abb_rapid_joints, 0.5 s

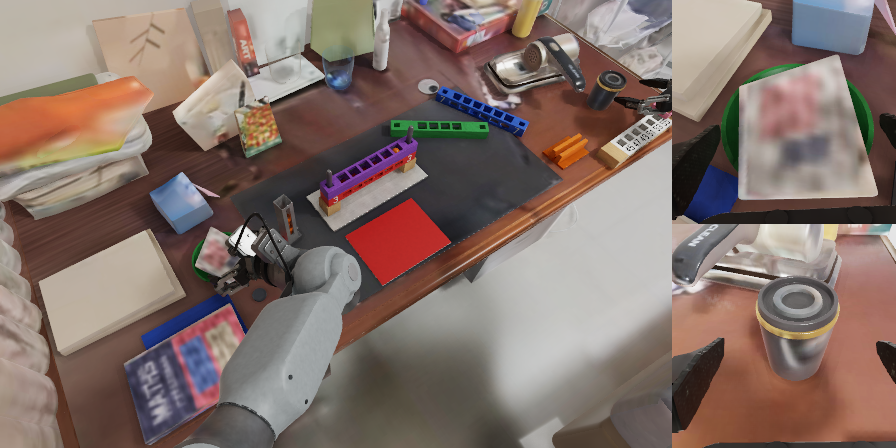R joints -148 -21 80 39 105 5 -44, 659 -680 77, 89 16 -42, 18 -98 1, 99. L joints 141 47 -90 -93 -132 -14 -67, 680 338 48, 67 43 -61, 54 -84 0, 100. Camera 231 308 814, 47 -22 -86, -44 -90 -1
T_ROB_R: MoveAbsJ [-148.3,-20.6,79.5,39.1,104.7,5.5,-43.5], vmax, fine, tool0;
T_ROB_R: g_MoveTo 99.5;
T_ROB_L: MoveAbsJ [141.3,47.4,-89.5,-93.0,-132.3,-13.9,-66.7], vmax, fine, tool0;
T_ROB_L: g_MoveTo 100.4;

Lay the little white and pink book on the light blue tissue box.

T_ROB_R: g_MoveTo 100.1;
T_ROB_L: MoveAbsJ [142.3,48.2,-89.4,-91.3,-132.3,-14.2,-66.0], vmax, fine, tool0;
T_ROB_L: g_MoveTo 59.1;
